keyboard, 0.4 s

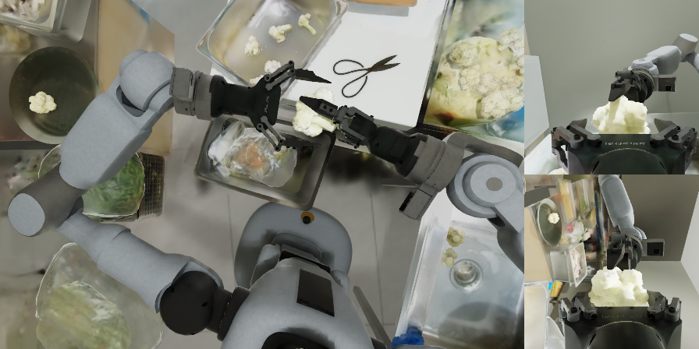R 11 560 122, -89 10 45, -9 -100 4, 82. L 46 561 110, 98 9 -16, -16 7 -98, 101. Camera 1019, -11 99 2, 99 11 0

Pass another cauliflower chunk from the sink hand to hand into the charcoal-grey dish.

R> d1 r1 w1 x11 L> x22
